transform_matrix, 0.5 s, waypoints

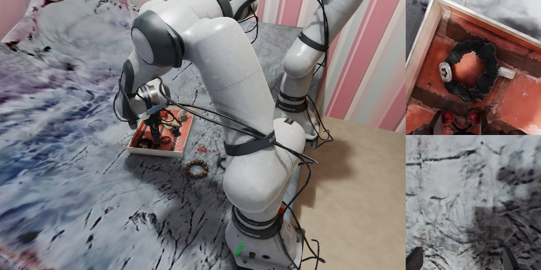R 370 -448 214, 0 0 -100, 11 -99 0, 89. L 494 35 20, -2 -2 -100, 64 -77 0, 45. Camera -21 701 767, 30 -69 -66, -91 -40 0
right matrix: 0.994 0.106 0.005 0.370 0.106 -0.994 0.003 -0.448 0.005 -0.002 -1.000 0.214; gripper: 0.089
left matrix: 0.767 0.641 -0.016 0.494 0.641 -0.768 -0.015 0.035 -0.022 0.001 -1.000 0.020; gripper: 0.045

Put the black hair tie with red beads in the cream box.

right matrix: 0.994 0.106 0.005 0.370 0.106 -0.994 0.002 -0.448 0.005 -0.001 -1.000 0.214
left matrix: 0.769 0.639 -0.003 0.496 0.639 -0.769 -0.002 0.038 -0.003 -0.001 -1.000 0.019; gripper: 0.064
